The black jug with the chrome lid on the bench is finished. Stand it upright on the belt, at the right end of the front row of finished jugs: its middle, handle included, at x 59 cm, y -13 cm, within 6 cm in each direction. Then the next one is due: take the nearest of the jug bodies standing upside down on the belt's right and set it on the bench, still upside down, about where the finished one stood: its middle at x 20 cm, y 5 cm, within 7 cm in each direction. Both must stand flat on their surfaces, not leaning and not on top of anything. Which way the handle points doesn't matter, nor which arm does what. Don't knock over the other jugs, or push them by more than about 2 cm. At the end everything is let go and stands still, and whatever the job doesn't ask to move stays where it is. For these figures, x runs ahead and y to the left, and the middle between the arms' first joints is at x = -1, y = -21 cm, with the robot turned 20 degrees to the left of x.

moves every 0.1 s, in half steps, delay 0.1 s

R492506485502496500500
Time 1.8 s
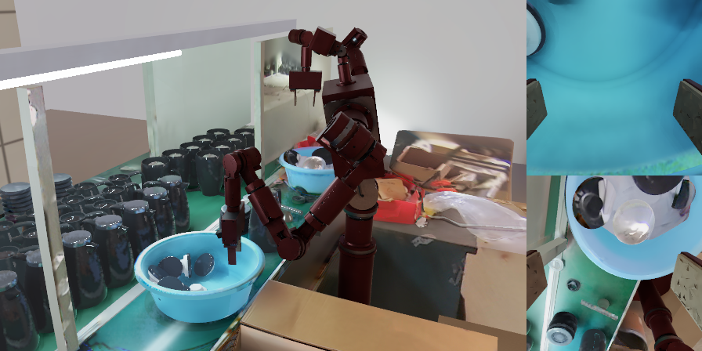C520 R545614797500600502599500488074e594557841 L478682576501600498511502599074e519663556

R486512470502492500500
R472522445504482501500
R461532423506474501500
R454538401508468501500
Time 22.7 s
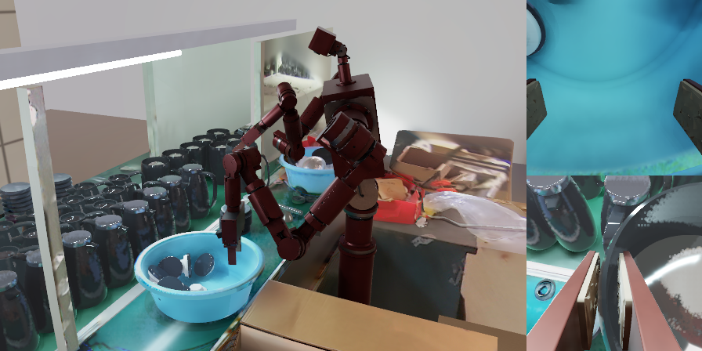C520 R474639701430571506514505599009e531647735 L478682576501600498511502599074e519663556

R554480378500458500492e488470473
R554480376500456500492e452446503
R554484378500454502492
R554490378500450502492
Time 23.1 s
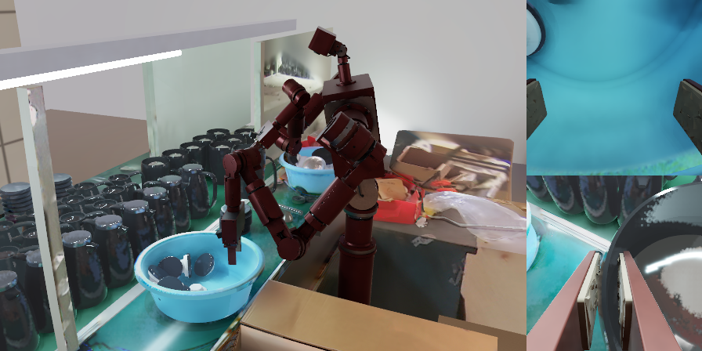C520 R486635673432571482481506598009e526639732 L478682576501600498511502599074e519663556

R552504378500446502492
R552514378502442502492e471460510
R548538391500438500492e481488525
R540556406500436502492
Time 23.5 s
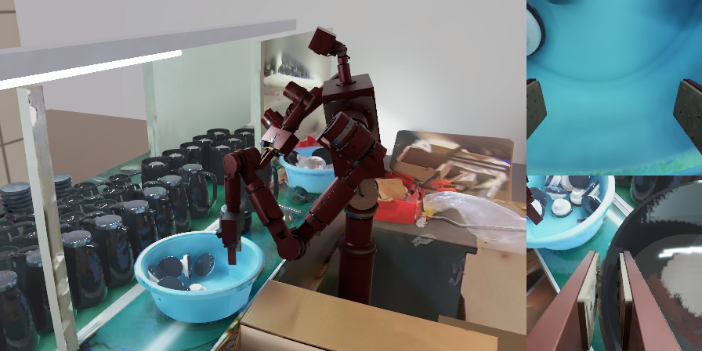C520 R498638646446569453439506579009e521632735 L478682576501600498511502599074e519663556

R530576411500448500492
R526588410500460498492
R516586423500478500492
R506580439
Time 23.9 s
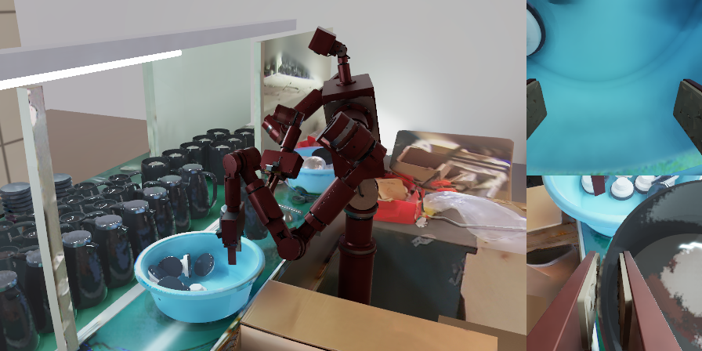C520 R503658628462571440419506558009e523638737 L478682576501600498511502599074e519663556

R503560463
R504542485
R501528494
R500518498
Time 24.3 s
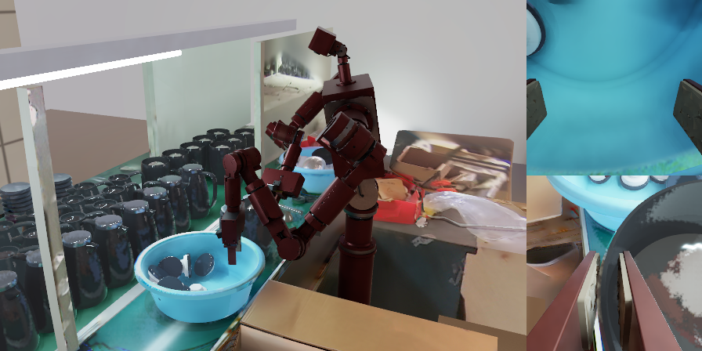C520 R504668623463570440418506557009e527641735 L478682576501600498511502599074e519663556

R498508500
R500502500
hold
hold
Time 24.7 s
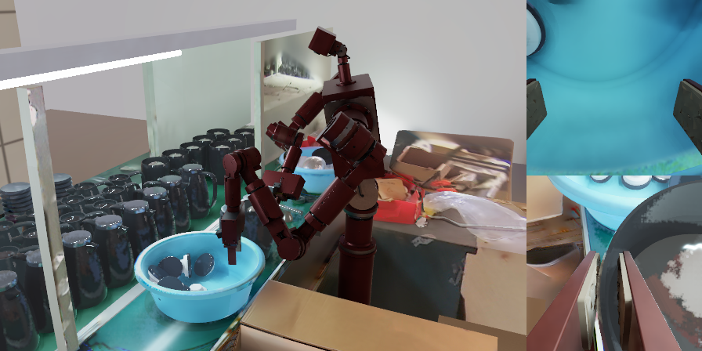C520 R504668622463570439418506557009e527642735 L478682576501600498511502599074e519663556

R498500500500500500514
R498500500500500500513
hold
hold
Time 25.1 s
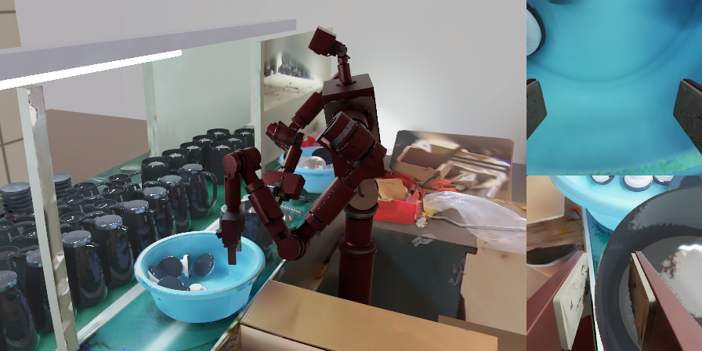C520 R504668622463570439418506557022e527642735 L478682576501600498511502599074e519663556

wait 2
R503486506
R507474509
R515454520500500500523
R523436533500500500523
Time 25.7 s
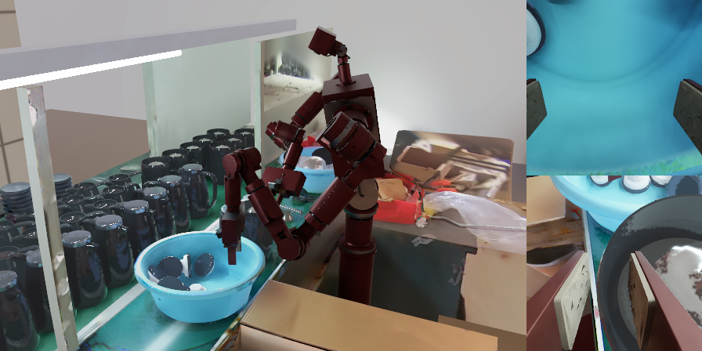C520 R506662624462570439418505557040e526640735 L478682576501600498511502599074e519663556

R528434541500500500504
R530440544
R521458534
R513472522
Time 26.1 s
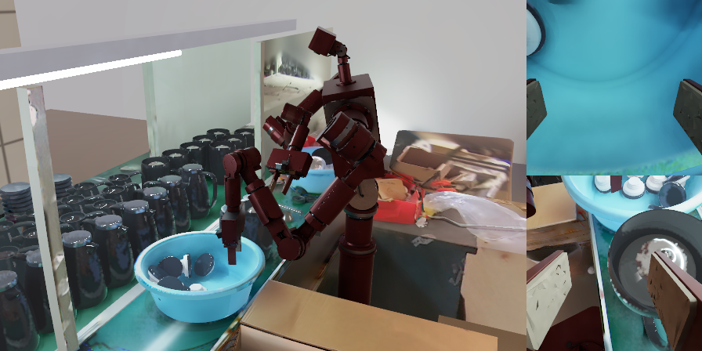C520 R512650633462570439418505556044e523637737 L478682576501600498511502599074e519663556

R508486511
Re491490505
Re493492505
hold
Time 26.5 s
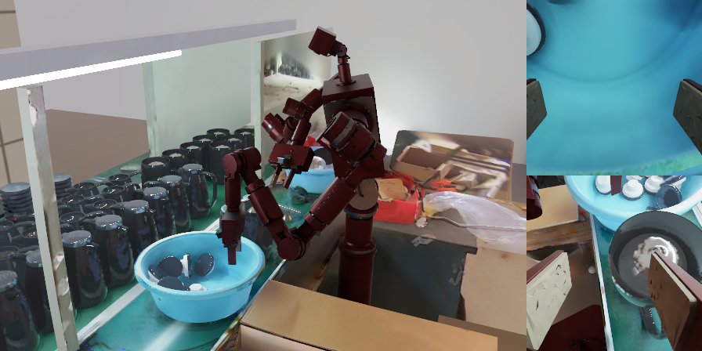C520 R512648634462570439418505557044e522636738 L478682576501600498511502599074e519663556

hold
hold
hold
hold
